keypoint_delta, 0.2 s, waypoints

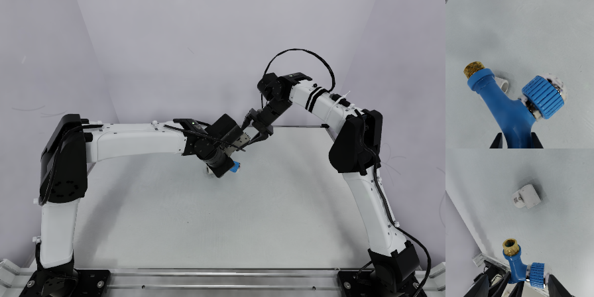R 82 456 598, -62 78 -4, 76 59 -27, 50. L 3 496 504, 22 81 55, 60 33 -73, 25. Camera 653, 1 65 76, 100 -1 0

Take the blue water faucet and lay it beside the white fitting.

R507504500499499492508502489 L485509522450490536469509487
